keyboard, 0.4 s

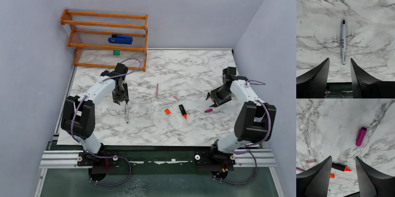R 355 868 462, -2 99 16, 43 16 -89, 40. L -135 860 457, 6 98 19, 99 -8 14, 35. Camera 941, 1 87 49, 100 -1 0

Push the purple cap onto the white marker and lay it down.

R> d6 f8 s7 k4 e2 x1 L> d6 f13 s4 k5 e1 j2
